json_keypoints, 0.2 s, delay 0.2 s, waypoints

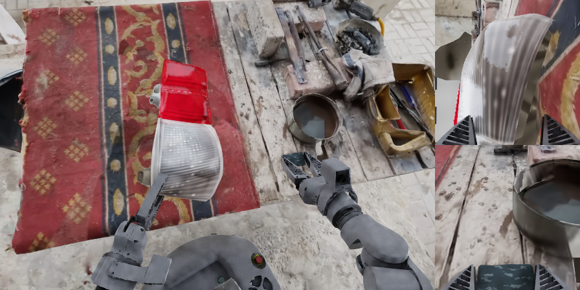R 386 -410 18, 73 -23 -65, -30 -95 0, 61. L 481 -37 69, 64 -73 -21, -14 16 -98, 73. Base. Camera 323 -41 715, 27 -25 -93, -49 -87 9
{"right": {"points": [298.9, -382.2, 95.1, 398.6, -371.2, 17.6, 373.8, -448.8, 17.5]}, "left": {"points": [403.4, 50.6, 95.1, 474.2, -29.8, 23.8, 487.3, -45.0, 115.0]}, "base": [0.0, 0.0, 0.000]}

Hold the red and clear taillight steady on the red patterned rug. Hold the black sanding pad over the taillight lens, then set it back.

{"right": {"points": [298.9, -382.0, 95.0, 397.6, -374.8, 17.5, 374.6, -446.0, 17.6]}, "left": {"points": [403.4, 51.1, 94.2, 475.0, -30.0, 26.3, 487.0, -43.8, 111.7]}, "base": [-0.2, -0.1, 0.000]}
